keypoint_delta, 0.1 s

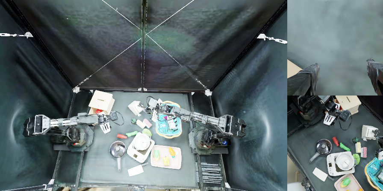R 29 966 369, -76 59 26, -33 -1 -94, 0. L -238 1117 312, 20 97 13, 42 4 -91, 44. Camera 1229, 2 89 45, 100 -2 0

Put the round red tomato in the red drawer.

R500500500502500504499500496 L533505482494498487520500487
